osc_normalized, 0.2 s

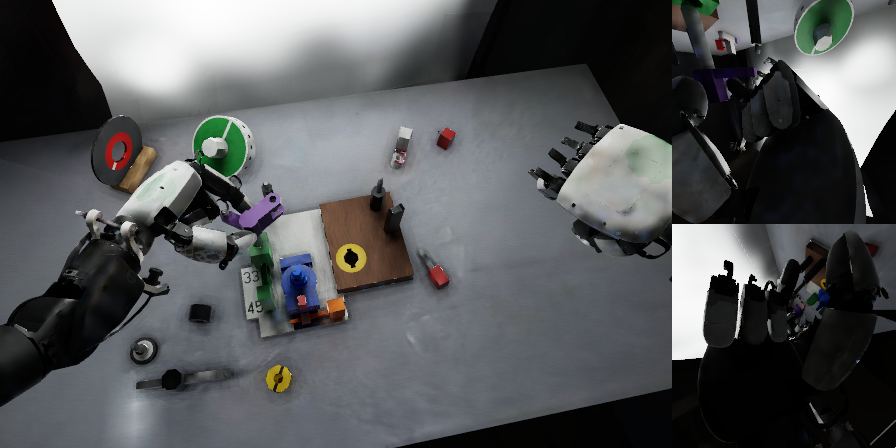R 412 -287 191, 11 29 -95, -79 -55 -26, 34, tips 43 103 69, 46 44 74, 27 74 4, 40 74 -9, 51 73 -27. L 478 92 135, -4 -99 -13, 100 -4 -2, 22, tips 36 -96 68, 35 -47 70, 12 -75 5, 24 -77 -10, 38 -77 -26. Camera 224 18 640, 42 -7 -90, -16 -99 0

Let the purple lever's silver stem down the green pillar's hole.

[0.000, 0.000, 0.000, 0.000, 0.000, 0.000, 0.16, 0.000, 0.000, 0.000, 0.000, 0.000, 0.000, 0.000, 0.000, 0.000, 0.000, 0.000, 0.000, 0.000, 0.000, 0.000, -0.009, -0.011, -0.015, 0.000, 0.000, 0.000, 1.00, 0.000, 0.000, 0.000, 0.000, 0.000, 0.000, 0.000, 0.000, 0.000, 0.000, 0.000, 0.000, 0.000, 0.000, 0.000]
